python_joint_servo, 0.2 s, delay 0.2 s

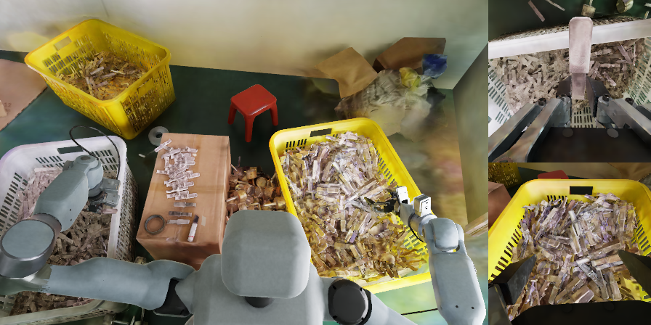R joints -134 27 104 113 64 -33 -32, 425 -455 199, 76 30 -58, 38 -93 1, 101. L joints 60 39 -1 -101 -22 2 62, 312 607 169, 0 25 -97, -100 -5 -2, 17. Camera -145 26 1205, 57 3 -82, 5 -100 0
right.servo_j([-2.335, 0.479, 1.811, 1.973, 1.115, -0.582, -0.562])
right.gripper.move(0.101)
left.servo_j([1.042, 0.675, -0.012, -1.760, -0.387, 0.027, 1.080])
left.gripper.move(0.017)

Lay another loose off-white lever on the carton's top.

left.servo_j([1.180, 0.653, -0.193, -1.768, -0.450, 0.164, 1.114])
left.gripper.move(0.000)
